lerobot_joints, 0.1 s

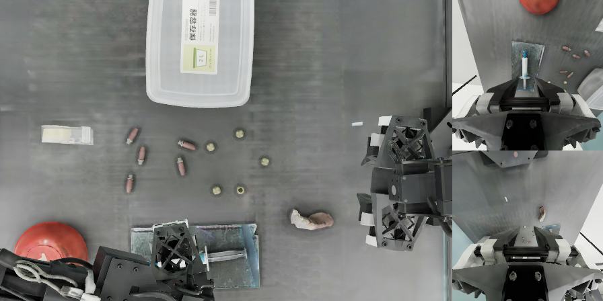R joints 3 -22 37 0 73 -169, -16 -231 178, -1 2 -100, -99 13 1, 31. L joints -18 28 -9 0 72 153, -143 17 95, 1 2 -100, 99 16 1, 40. Camera 16 12 859, 1 -8 -100, 0 -100 8
{"right_j1.pos": 2.9, "right_j2.pos": -22.1, "right_j3.pos": 37.2, "right_j4.pos": 0.4, "right_j5.pos": 73.4, "right_j6.pos": -169.2, "right_grip.pos": 49, "left_j1.pos": -17.6, "left_j2.pos": 28.1, "left_j3.pos": -8.6, "left_j4.pos": 0.4, "left_j5.pos": 71.5, "left_j6.pos": 153.0, "left_grip.pos": 62}

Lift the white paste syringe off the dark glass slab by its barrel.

{"right_j1.pos": 3.4, "right_j2.pos": -21.9, "right_j3.pos": 36.4, "right_j4.pos": 0.3, "right_j5.pos": 74.4, "right_j6.pos": -169.9, "right_grip.pos": 47, "left_j1.pos": -17.9, "left_j2.pos": 28.9, "left_j3.pos": -7.2, "left_j4.pos": 0.3, "left_j5.pos": 68.7, "left_j6.pos": 153.9, "left_grip.pos": 62}
